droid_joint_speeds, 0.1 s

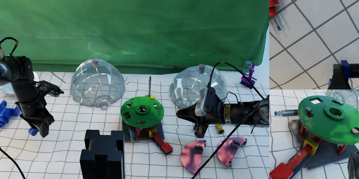R joints -4 114 -58 -90 -62 26, 406 -137 96, 36 85 -39, 93 -27 26, 0. L joints 0 108 -76 -6 64 35, 356 277 58, -3 -8 -100, -52 -85 8, 31. Camera -228 -36 718, 76 5 -64, 6 -100 0

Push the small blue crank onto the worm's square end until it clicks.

[0.38, -0.30, 0.10, 0.39, 0.30, -0.93, 1.00, -0.40, -0.11, 0.24, -0.76, -0.30, 0.82, 0.78]
